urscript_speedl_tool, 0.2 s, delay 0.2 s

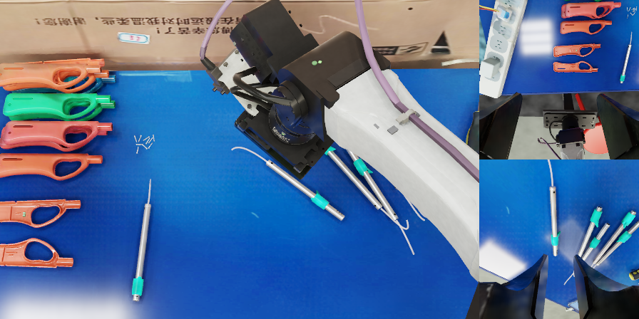R 78 712 282, -10 98 20, 65 -9 76, 29. L -354 500 237, 2 89 46, 100 0 -4, 87. Camera 817, 0 93 36, 100 0 0

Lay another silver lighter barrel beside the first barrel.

speedl(in_tool([-0.038, -0.016, 0.125, 0.11, -0.33, -0.01]), a=5) # right
rq_move(167) # right
speedl(in_tool([0.000, 0.000, 0.000, 0.00, 0.00, 0.00]), a=5) # left
rq_move(0) # left
